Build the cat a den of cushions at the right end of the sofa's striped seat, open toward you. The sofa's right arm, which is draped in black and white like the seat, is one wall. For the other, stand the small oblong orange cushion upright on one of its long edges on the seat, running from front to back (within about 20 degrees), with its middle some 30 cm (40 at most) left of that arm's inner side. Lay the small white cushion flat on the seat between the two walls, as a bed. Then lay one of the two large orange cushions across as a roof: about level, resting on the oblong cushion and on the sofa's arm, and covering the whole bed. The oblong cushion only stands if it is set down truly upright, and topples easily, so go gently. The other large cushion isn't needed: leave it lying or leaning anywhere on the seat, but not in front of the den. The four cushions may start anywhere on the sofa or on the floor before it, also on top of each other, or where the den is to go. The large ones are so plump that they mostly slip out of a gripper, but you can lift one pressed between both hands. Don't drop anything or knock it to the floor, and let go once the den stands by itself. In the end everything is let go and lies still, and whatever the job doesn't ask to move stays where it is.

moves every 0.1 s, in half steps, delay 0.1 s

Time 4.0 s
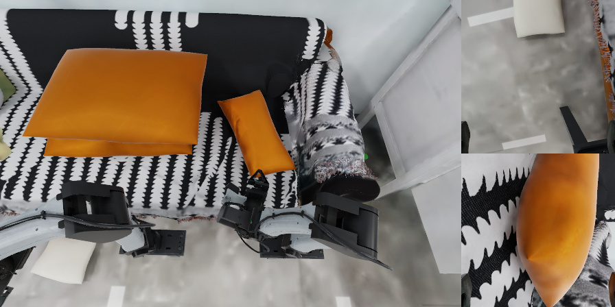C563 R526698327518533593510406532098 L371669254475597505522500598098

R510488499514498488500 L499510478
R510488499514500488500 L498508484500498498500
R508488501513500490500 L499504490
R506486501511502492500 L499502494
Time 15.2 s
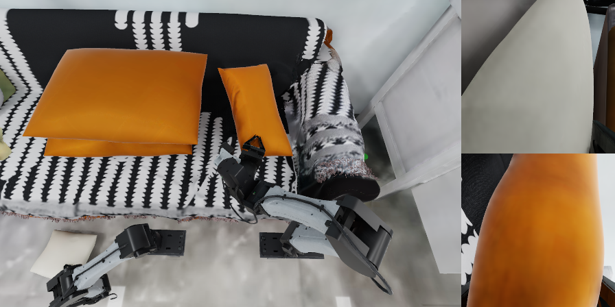C563 R522666350531521593518403516073 L327799255421533552473406519074

R542478496489532481490 L504506501
R552474496491534477490 L504506499
R550472499491532477490 L502504500
R557458502495534481490 L502504500
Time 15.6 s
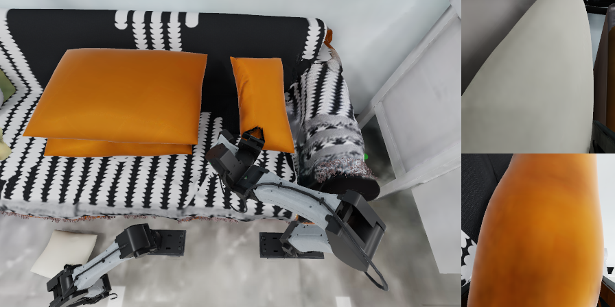C563 R524659353543522588521403514073 L327800255421533552473406519074

R563452501495536479490 L502504502
R561458499493534477490 L502504502
R569456500493536477490 L500500500
R576456497491536477490 L500498500
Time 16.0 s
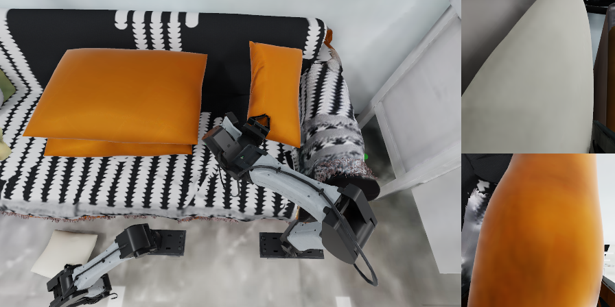C563 R529649357554522581525404509073 L328800255421533552473406519074

R576460495490534475490
R586464495488538475490 L498490498
R594470496486540474490 L497482496
R586480493486536474490 L495480495
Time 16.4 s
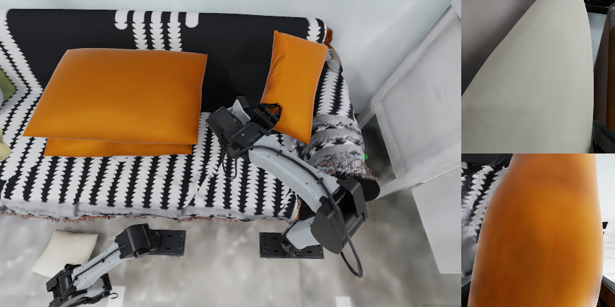C563 R538642361568523570529404504073 L329799256421534552471406518074

R592492491484536474490 L491470491
R594500490482538474490 L488464488
R579502490482532474490 L484462486497502507490
R582514494480534475490 L481454479495502509490
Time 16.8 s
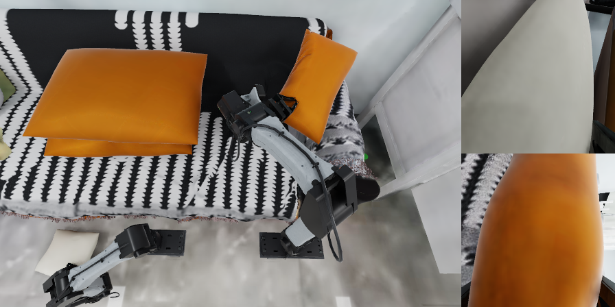C563 R551642364580524555530405499073 L331798257422537551467407517074

R575522491478530475490 L478448475496502511490
R564518493480526477490 L476446475496502511490
R555522490479522479490 L471444470496502515490
R541518490479516481490 L469442466494502517490
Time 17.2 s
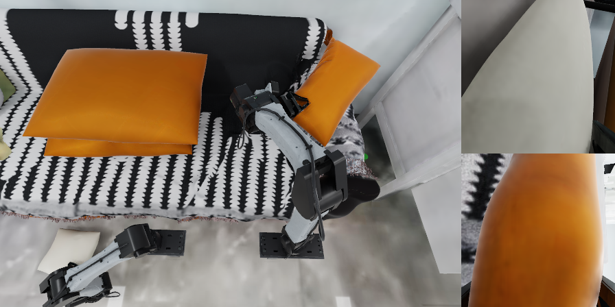C563 R560647367587525542529404497073 L333797257424539552464408517074

R535520491477514481490 L466440464494502517490
R532520487475512481490 L465438465495502519490
R526514484475508481490 L461440467495504521490
R521510481475506483490 L459440468493504521490
